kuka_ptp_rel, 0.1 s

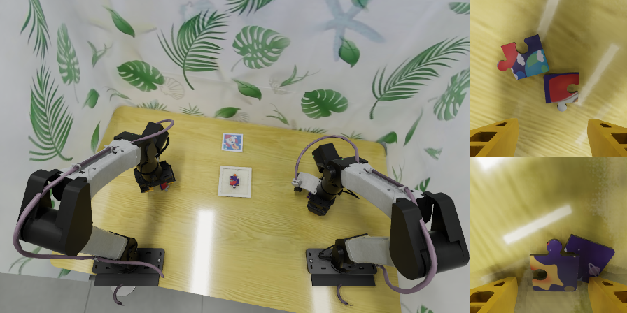R joints 13 79 36 -47 1 -48, 184 -270 14, -1 -1 -100, 87 -49 0, 49. L joints -16 88 50 -53 1 -37, 228 244 44, -1 0 -100, 37 -93 0, 49. Camera -91 11 844, 47 -1 -88, 0 -100 1

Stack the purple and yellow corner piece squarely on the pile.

R: PTP_REL {A1 -0.06, A2 0.01, A3 -0.05, A4 -0.04, A5 -0.11, A6 -0.12}
R: GRIP(23.2)
L: GRIP(49.7)
